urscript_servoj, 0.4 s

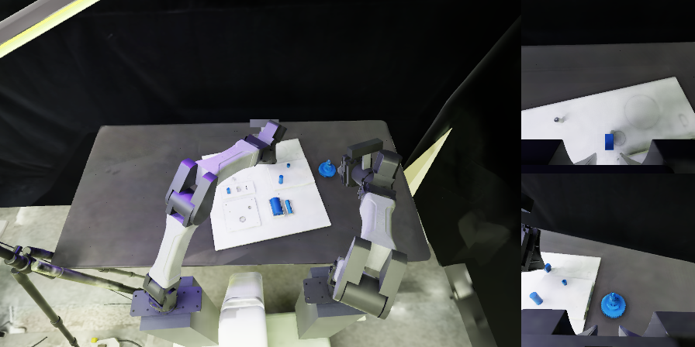R joints -27 65 37 -4 -37 -21, 324 -310 141, 88 24 -42, 26 -97 0, 26. L joints -40 129 105 -28 -25 -28, 449 -65 56, 68 -3 -73, -7 -100 -2, 28. Camera -196 -26 926, 56 -2 -83, -6 -100 -2
servoj([-0.4633, 1.1317, 0.6506, -0.0722, -0.6459, -0.3583]) # right
rq_move(164) # right
servoj([-0.7043, 2.2550, 1.8245, -0.4967, -0.4316, -0.4844]) # left
rq_move(159) # left

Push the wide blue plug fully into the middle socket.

servoj([-0.7062, 2.2501, 1.8196, -0.4670, -0.4418, -0.4907]) # left
rq_move(152) # left
